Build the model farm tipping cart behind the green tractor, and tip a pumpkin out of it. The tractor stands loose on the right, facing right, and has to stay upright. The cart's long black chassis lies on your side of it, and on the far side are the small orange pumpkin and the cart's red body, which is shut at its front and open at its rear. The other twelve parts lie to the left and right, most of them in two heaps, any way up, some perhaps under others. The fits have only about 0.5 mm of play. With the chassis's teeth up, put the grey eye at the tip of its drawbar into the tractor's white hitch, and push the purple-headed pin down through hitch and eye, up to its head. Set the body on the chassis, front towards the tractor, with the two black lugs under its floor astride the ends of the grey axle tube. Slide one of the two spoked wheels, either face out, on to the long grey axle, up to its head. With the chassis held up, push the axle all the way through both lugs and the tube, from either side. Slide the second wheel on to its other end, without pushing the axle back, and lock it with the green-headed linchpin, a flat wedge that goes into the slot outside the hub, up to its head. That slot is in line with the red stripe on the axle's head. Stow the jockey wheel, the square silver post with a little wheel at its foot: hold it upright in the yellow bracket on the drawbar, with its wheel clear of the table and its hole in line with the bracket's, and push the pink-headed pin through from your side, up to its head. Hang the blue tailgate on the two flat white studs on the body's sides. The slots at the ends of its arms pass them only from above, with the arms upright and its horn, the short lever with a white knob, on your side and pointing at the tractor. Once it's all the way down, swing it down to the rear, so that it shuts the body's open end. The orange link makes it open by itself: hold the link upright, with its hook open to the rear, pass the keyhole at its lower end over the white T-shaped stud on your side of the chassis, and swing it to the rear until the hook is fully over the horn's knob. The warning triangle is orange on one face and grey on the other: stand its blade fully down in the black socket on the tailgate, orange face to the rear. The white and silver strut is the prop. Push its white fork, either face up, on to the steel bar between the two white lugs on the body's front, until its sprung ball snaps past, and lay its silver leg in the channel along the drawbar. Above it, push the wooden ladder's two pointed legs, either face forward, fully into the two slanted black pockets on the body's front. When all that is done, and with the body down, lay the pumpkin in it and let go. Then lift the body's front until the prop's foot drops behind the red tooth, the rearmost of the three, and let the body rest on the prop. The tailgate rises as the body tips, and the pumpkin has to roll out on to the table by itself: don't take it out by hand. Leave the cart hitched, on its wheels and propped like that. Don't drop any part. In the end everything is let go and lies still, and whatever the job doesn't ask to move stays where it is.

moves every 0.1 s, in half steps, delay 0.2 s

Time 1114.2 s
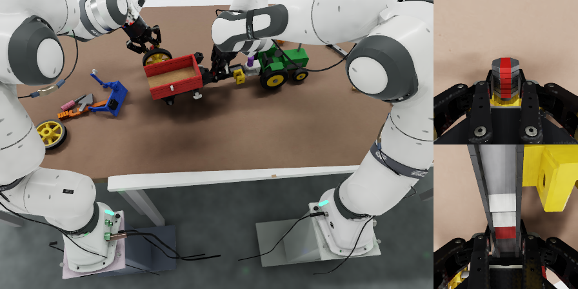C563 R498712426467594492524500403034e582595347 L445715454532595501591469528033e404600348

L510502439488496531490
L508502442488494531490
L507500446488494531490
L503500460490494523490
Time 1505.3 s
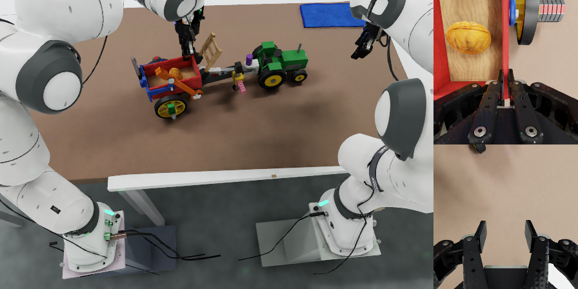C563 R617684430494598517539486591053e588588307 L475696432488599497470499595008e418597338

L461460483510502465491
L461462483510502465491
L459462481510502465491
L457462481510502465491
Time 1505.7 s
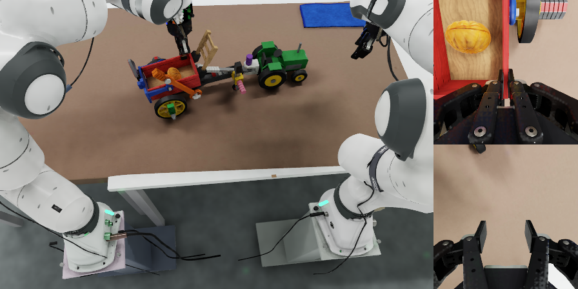C563 R617684430494598517539486591053e588588307 L473694432501600500469500595008e413593333

L455462481512502467491
L453464481512502467491
L451464481512502467491
L449466481512502467491
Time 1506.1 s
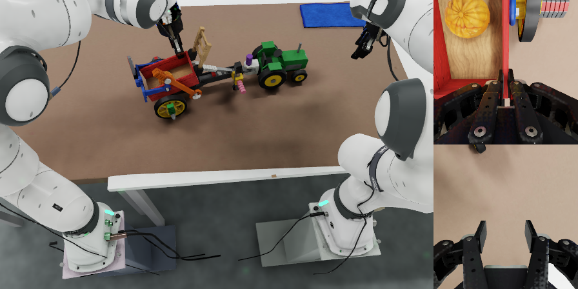C563 R617684430494598517539486591053e588588307 L471691431514599504470501595008e408591327

L449468481512500467491
L447470479512500469491
L447472479512500469491
L453476481512500477491
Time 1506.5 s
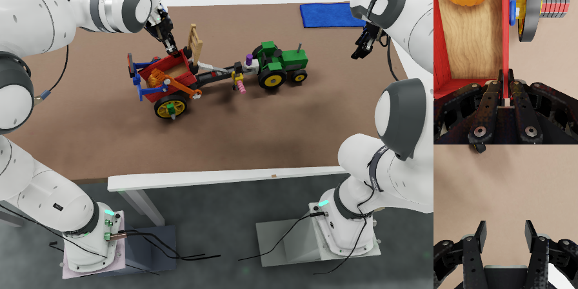C563 R617684430494598517539486591053e588588307 L468689430527596507470501595008e404589322

L455478481512500477491
L455480483511500479491
L457482483509500479491
L457482483509498479491
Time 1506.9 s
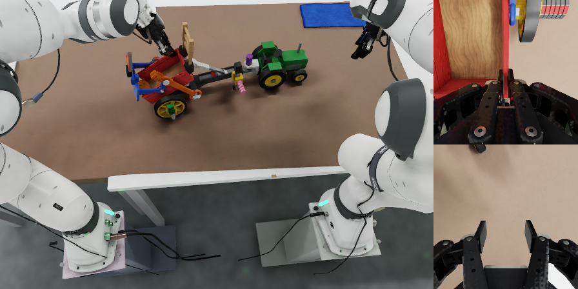C563 R617684430494598517539486591053e588588307 L466687429536593510471501596008e401588318

L457482483511498479491
L459484483511498481491
L461484483509498483491
L465486486509498487492
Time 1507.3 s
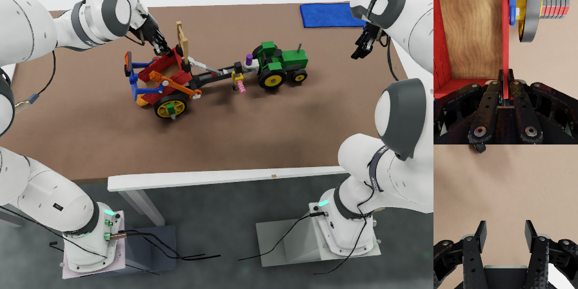C563 R617684430494598517539486591053e588588307 L464686428543589511471502596008e399587315

L467488486509498491491
L471490488507498492491
L471490488507498492491
L473490488507498492491
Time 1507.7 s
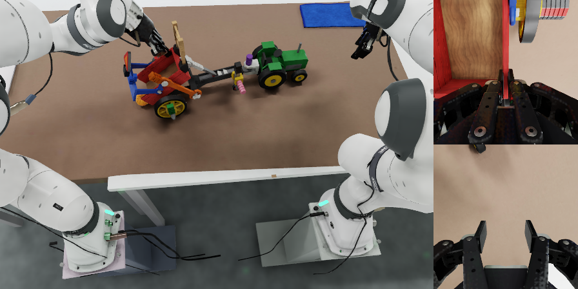C563 R617684430494598517539486591053e588588307 L463686428545588512471502596008e398587314

L473490488507498492491
L473490488507498492491
L479492491506500494491
L486494493
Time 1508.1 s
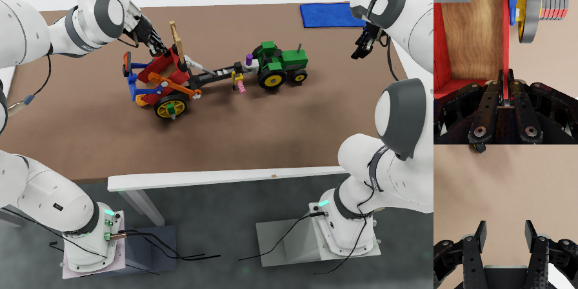C563 R617684430494598517539486591053e588588307 L461685427547587514470501595008e397587312

L496496496
L504498498
L510500501
L512500501
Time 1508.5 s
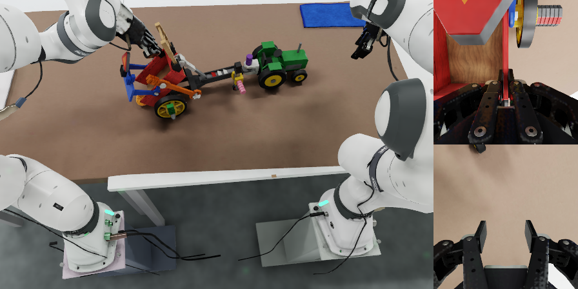C563 R617684430494598517539486591053e588588307 L458684426548586516470499595008e395587310

L512500501
L512500501
L512500501
L510500501
L510500503
L508500503
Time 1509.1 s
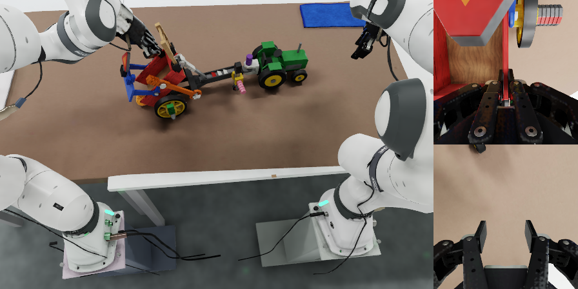C563 R617684430494598517539486591053e588588307 L458684426548586516471499596008e395587309

L506500502
L506500504
L506500504
L504500504
L504500504
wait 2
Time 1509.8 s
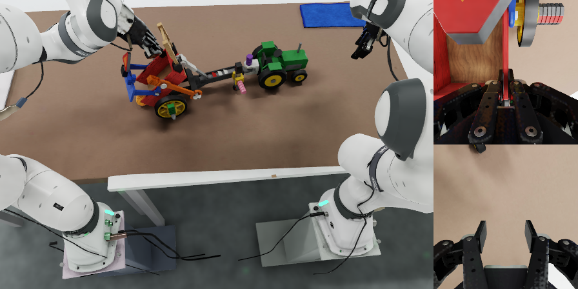C563 R617684430494598517539486591053e588588307 L459684426549586516471499596008e395587310

hold
hold
hold
hold
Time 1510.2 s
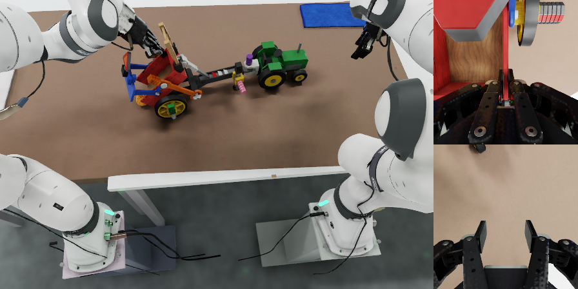C563 R617684430494598517539486591053e588588307 L459685426549586515471500596008e396587310

hold
L498500500498498502491
L500500500
L504500502498498506491
L506502502497498510491
L508502503497498512491
L510502503497500516491
L508502503497500514491
L506502500497500514491
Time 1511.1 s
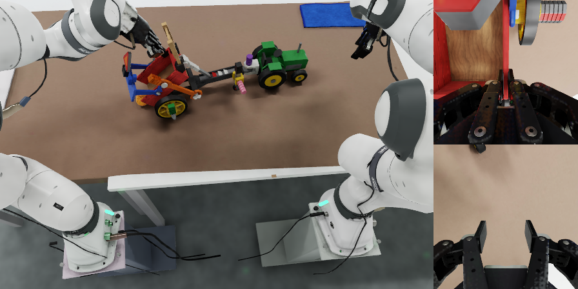C563 R617684430494598517539486591053e588588307 L461685427547587514470500596008e396587311

L502500500499500510491
L500500500499500508491
L500500500499500508491
L500500500499500508491
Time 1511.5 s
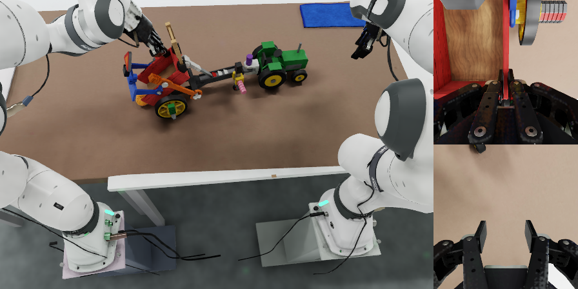C563 R617684430494598517539486591053e588588307 L462685427544589513471501596008e397587313

L500500500502500506491
hold
hold
hold
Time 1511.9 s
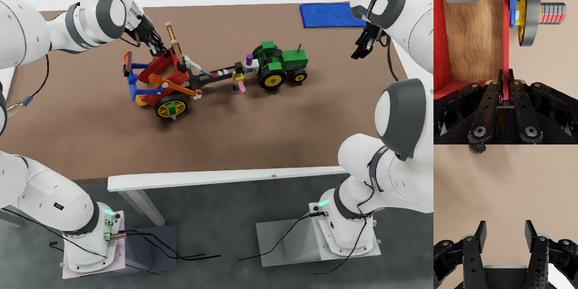C563 R617684430494598517539486591053e588588307 L462685427542590513470500596008e398587313

hold
hold
L500500500502500500520
L500500500502500500520
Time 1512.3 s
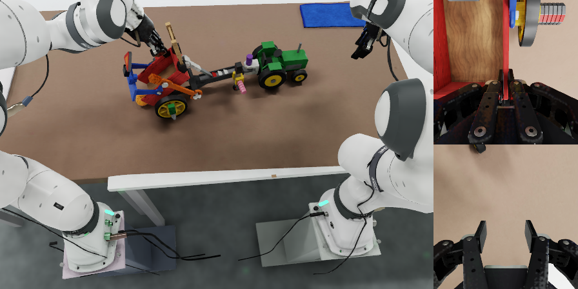C563 R617684430494598517539486591053e588588307 L462685427541590513471500596008e398587313

L500500500502500500520
L496502500500498500511
L488504501
L486504501
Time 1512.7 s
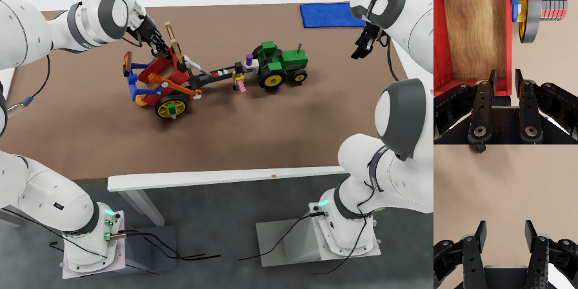C563 R617684430494598517539486591053e588588307 L463684427542590513471499596028e398587312

L488504501
L490504501
L492504499
L496504498
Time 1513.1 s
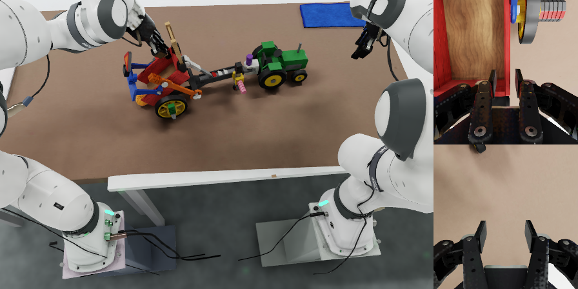C563 R617684430494598517539486591053e588588307 L462684427542590513470500595028e398587312

L498504496
L496500494
L494494494
L490478493
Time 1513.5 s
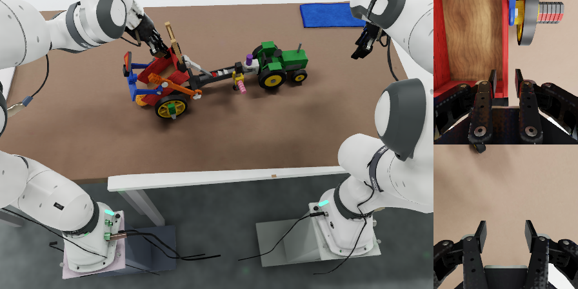C563 R617684430494598517539486591053e588588307 L462685427541590513470500595028e398587312

L485464491
L481442489
L479424487
L477410484
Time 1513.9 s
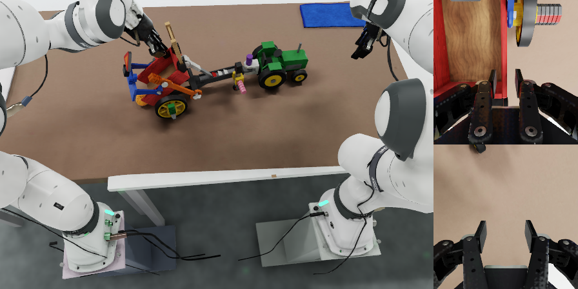C563 R617684430494598517539486591053e588588307 L460683428541590514470499595028e397587311

L477406484
L477408488
L476412492
L477426519
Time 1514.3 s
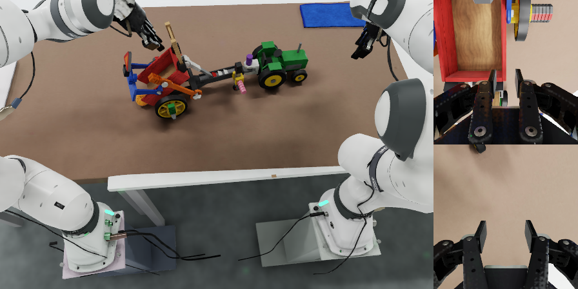C563 R617684430494598517539486591053e588588307 L457672426541590514470499595028e394587307

L477440543
L485460541
L491478552
L496492558
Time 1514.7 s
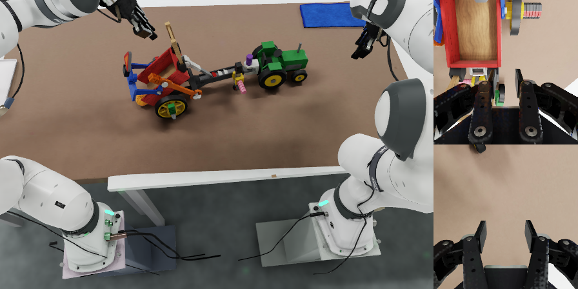C563 R617684430494598517539486591053e588588307 L453664429542590515469499595028e393587305

L498500560498506502500
L500500558498506502500
L501498550498508502500
L503496540498508500500
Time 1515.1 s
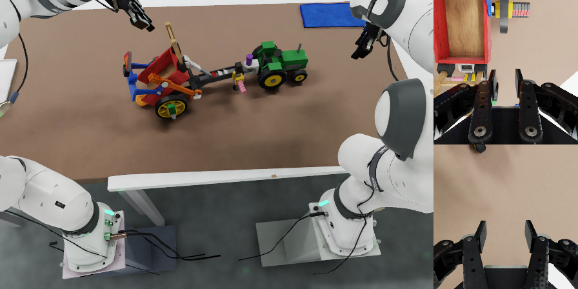C563 R617684430494598517539486591053e588588307 L451662435541590515467499594028e394587309

L504494532498508500500
L502492530498508498500
L502492528498508498500
L504492528500508498500
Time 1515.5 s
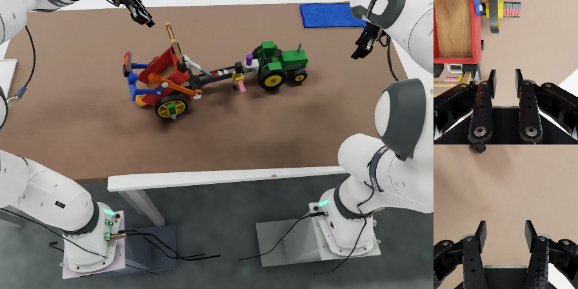C563 R617684430494598517539486591053e588588307 L451663440540590515467499594028e396587314

L506494528500508498500
L509494523498508498500
L509494517498508498500
L509494513498508496500
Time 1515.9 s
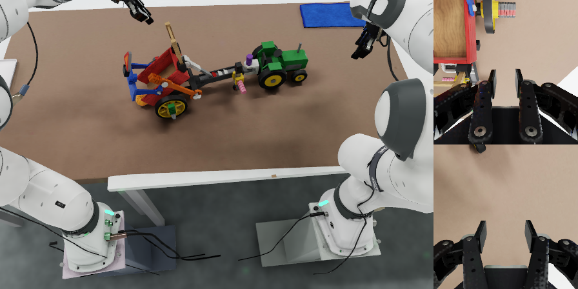C563 R617684430494598517539486591053e588588307 L450663443540590515467499594028e397588316

L509494511500508496500
L507492509500508496500
L509492509500508496500
L509494509498506496500
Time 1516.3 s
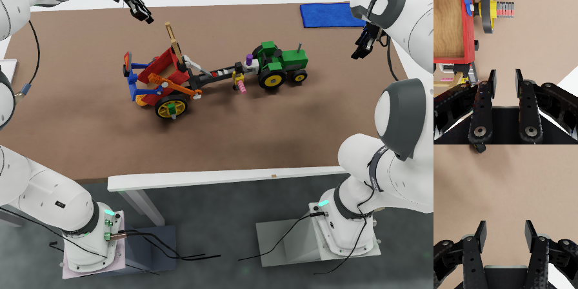C563 R617684430494598517539486591053e588588307 L450663443540591515467499594028e398588317

L510496507498504496500
L508498505
L506500502
hold
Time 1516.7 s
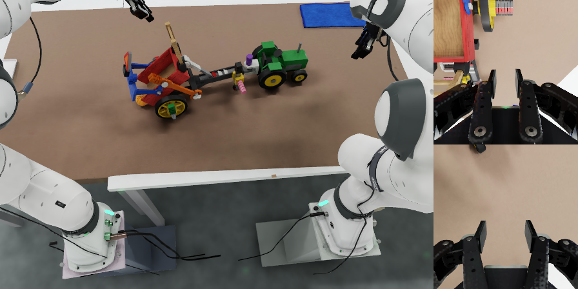C563 R617684430494598517539486591053e588588307 L451662444541590513470499595028e398588319

hold
L498498496
L498498496
L498498496
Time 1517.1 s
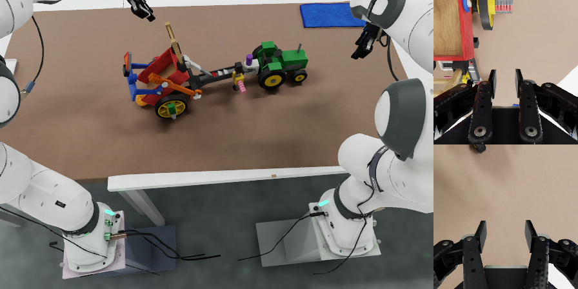C563 R617684430494598517539486591053e588588307 L451662445541590513470500596028e399588320

L498498496
L498498496
L498498496
L498498496
L500498496
L500498496
L500498496
L500498496
L500498496
L500498496
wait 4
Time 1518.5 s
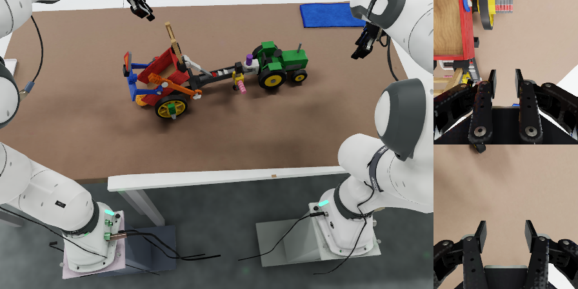C563 R617684430494598517539486591053e588588307 L451661445542590513470500596028e398588319

done
